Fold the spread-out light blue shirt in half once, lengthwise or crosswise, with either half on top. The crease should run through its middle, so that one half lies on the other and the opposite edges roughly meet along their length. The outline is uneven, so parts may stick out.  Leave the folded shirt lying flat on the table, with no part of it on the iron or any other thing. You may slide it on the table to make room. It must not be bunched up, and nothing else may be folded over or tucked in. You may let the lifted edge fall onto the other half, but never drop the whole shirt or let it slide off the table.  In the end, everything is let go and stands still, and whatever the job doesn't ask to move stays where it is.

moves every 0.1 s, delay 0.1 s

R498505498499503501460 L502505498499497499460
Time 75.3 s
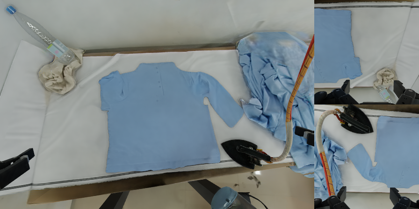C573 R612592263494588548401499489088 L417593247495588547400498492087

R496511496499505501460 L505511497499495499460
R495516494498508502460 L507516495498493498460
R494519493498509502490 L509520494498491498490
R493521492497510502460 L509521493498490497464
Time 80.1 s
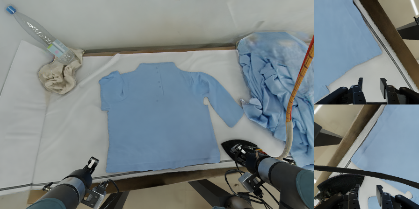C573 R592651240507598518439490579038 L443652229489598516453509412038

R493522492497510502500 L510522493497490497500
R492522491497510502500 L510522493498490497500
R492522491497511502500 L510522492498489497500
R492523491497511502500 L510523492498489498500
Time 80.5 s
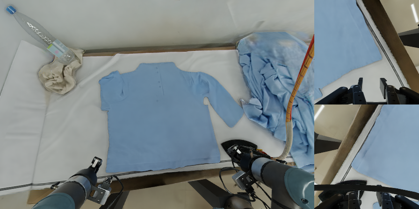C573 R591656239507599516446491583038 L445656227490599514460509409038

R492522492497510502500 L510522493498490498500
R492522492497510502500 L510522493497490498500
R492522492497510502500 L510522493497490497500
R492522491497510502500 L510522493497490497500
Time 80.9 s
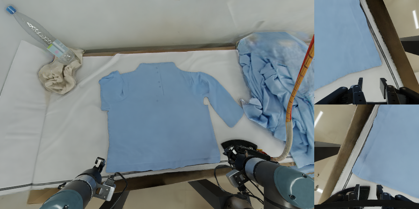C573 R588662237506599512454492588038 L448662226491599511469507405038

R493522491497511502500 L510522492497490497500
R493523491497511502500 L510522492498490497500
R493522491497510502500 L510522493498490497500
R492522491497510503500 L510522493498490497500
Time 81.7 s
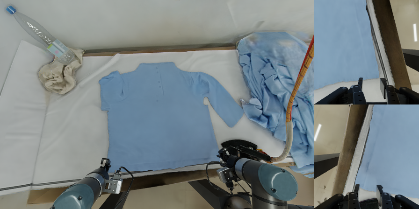C573 R585672232504600506470495595038 L452672222495600506486505401038

R493519493498509502500 L509519493498491498500
R493517493498508502500 L508517494498492498500
R494516494498507502500 L507515495498493498500
R495514494498507502500 L506514495498493498500
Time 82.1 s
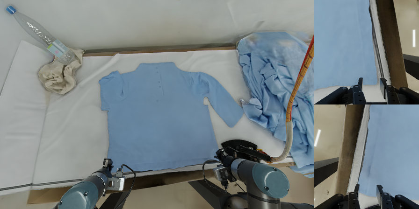C573 R584676231503600505477496597038 L454677221496600504493503400038

R495513495498506501500 L506513496499494498500
R495512495498506501500 L505512496499494499500
R496511496498505501500 L505511496499495499500
R496510496499504501500 L504510496499496499500
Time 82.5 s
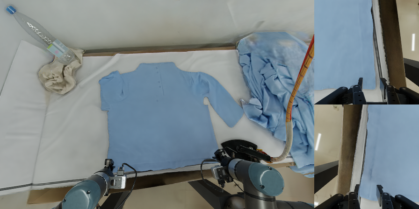C573 R582679230502600503482498598038 L456679220498600502498502400038

R496509497499504501500 L504509497499496499500
R497508497499503501500 L504508497499497499500
R497507497499503501500 L503507497499497499500
R497507497499503501500 L503507498499497499500
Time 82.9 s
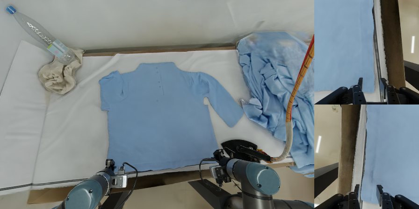C573 R582681229502600502485498599038 L457681219498600502501502400038

R497506497499503501500 L503506498499497499500
R498505498 L503506498
R498505498 L502505498
R498505498500502501500 L502505498499498500500
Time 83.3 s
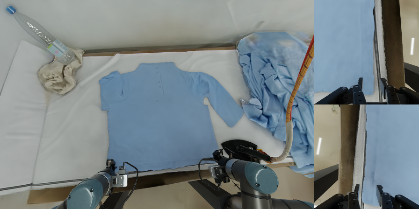C573 R581683228501600501488499599038 L457683219499600501503501400038

R498504498 L502504498
R498504498500502501500 L502504498499498500500
R498504499 L502504498
R498504499499502500500 L502504498500498499500
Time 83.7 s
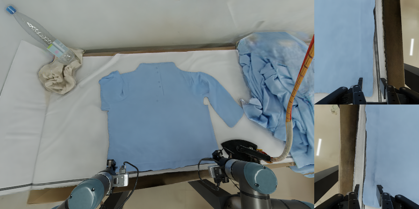C573 R581683228501600501489499599038 L458684219499600500505501400038

R499504499 L502504498
R499504498499502500500 L501504498500498499500
R499504498 L501504498
R499504498499502500500 L501504499499498500500
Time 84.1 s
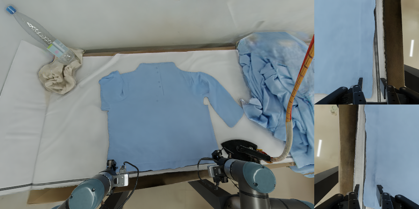C573 R581684228500600500490500600038 L458684218500600501506501400038

R499503499 L501504499
R499503499 L501503499
R499502499 L501502499
hold
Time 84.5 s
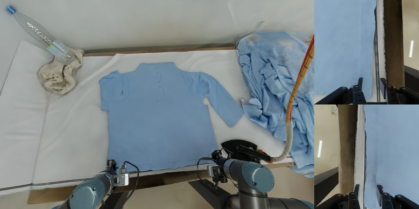C573 R580685227500600500492500600038 L458685218500600500507500400038

hold
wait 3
R500501501 L500501500
L500502501
R500502502 L500503501
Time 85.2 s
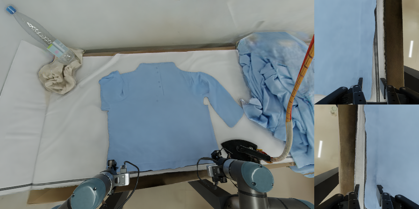C573 R580685227500600500492500600038 L459685218500600500508500400038

R500503502 L500503501
R500503502 L499503501
R500504501 L499503501
R500504501 L499503501
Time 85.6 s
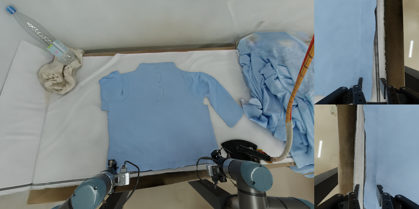C573 R580686228500600500492500600038 L459686218500600500508500400038

R500504501 L499504501
R500504501 L499504501
R500504501 L499504501
R500504502 L500504501
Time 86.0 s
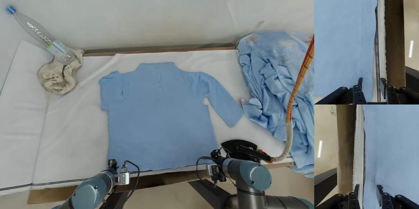C573 R580687228500600500492500600038 L459687218500600500508500400038

R500504502500501501500 L500503501
R500503502 L500503501
R500503502 L500503501
R500503502 L499504501
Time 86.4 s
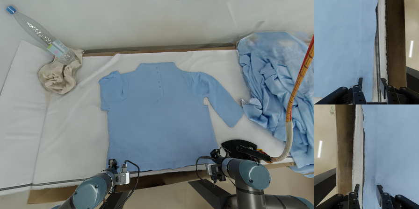C573 R580688228500600500492500600038 L459688218500600500508500400038

R500504501 L499504501
R500504501 L499504501
R500504501 L499504501
R500504501 L499503501
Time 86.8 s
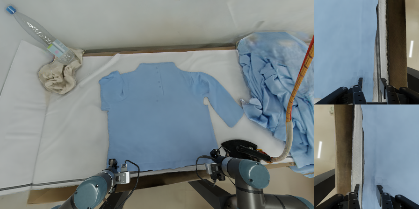C573 R580689229500600500493500600038 L459689219500600500508500400038

R500504501 L500503501
R500504501 L500504501
R500504501 L500504501
R500504501 L500504501
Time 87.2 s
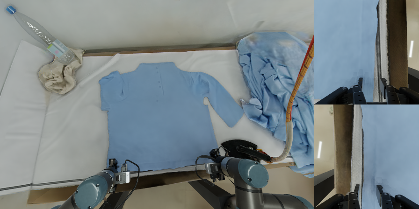C573 R580690229500600500493500600038 L459690219500600500508500400038

R500504500 L499504500
R500503500 L499503500
R500503500 L499503500
R500503500 L499503500
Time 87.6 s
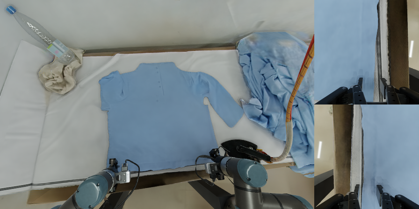C573 R580691229500600500493500600038 L459691219500600500508500400038

R500503500 L500503500
R500503500 L500504500
R500504500 L500504501
R500504501 L500504501
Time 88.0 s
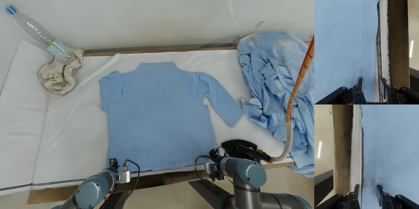C573 R580692229500600500493500600038 L459692219500600500508500400038

R500503501 L500503501
R500503501 L499503500
R500503500 L499503500
R500503500 L499503500
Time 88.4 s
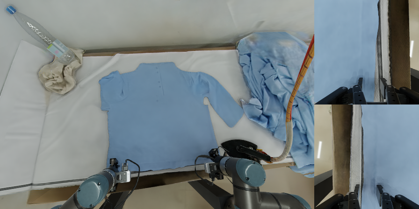C573 R580692229500600500493500600038 L459693219500600500508500400038

R500504500 L499503500
R500504500 L500504500
R500504500 L500504500
R500503500 L500503500
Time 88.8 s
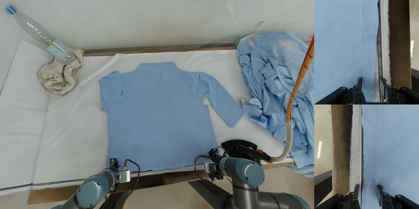C573 R580693229500600500493500600038 L459693219500600500508500400038

R500503500 L500503500
R500503501 L500503501
R500503501 L500503501
R500503501 L500504501
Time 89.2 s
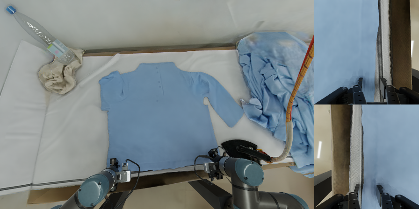C573 R580694229500600500493500600038 L459694219500600500508500400038

R500504500 L500504500
R500500500 L500500500
R500500500 L500500500
hold
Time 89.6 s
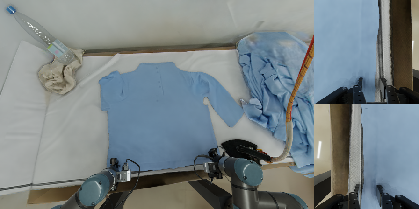C573 R580695229500600500493500600038 L459695219500600500508500400038

hold
R500499500500500500462 L500499500500500500461
R500498500500500500462 L500498500500500500461
R500498500500500500462 L500498500500500500461
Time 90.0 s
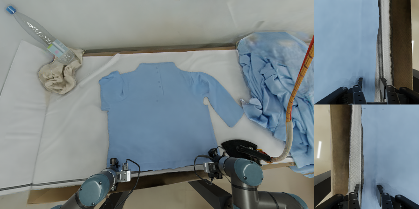C573 R580695229500600500493500600038 L459695219500600500508500400038

hold
R500499499500500500471 L500499500500500500475
R500499500500500500484 L500500501500500500488
R500499500500500500490 L500500501500500500491
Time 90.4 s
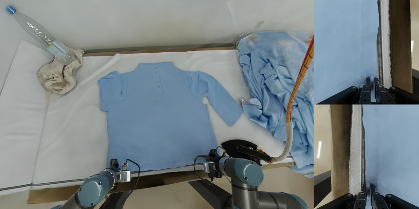C573 R580694229500600500493500600010 L459694219500600500508500400009

R500500500500500500490 L500500501500500500491
R499491501500500500490 L499491501500500500491
R499482502501500499490 L498482502
R497464506502500498490 L496464506502500500491
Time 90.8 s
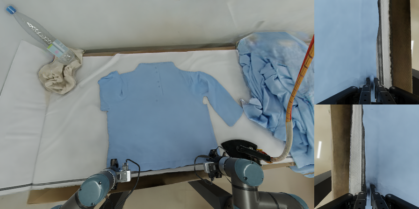C573 R580693229500600500492500600010 L459693219500600499508499400009

R495449511503500497490 L495449510
R492435519504500495490 L492435519504500500491
R490425527506500494490 L490426526505500500491
R487422536507501492490 L487423535507500501491
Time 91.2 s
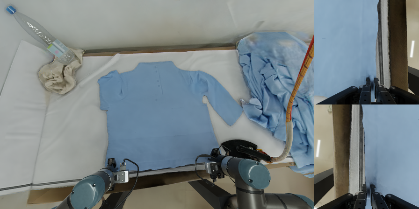C573 R579681232503600502492498600010 L458681222500600502508502400009

R485421544508501491490 L484422543508500501491
R488439536507501493490 L486440535506500501491
R487443542507501492490 L485443541506500501491
R486445547508501492490 L484445546507500501491
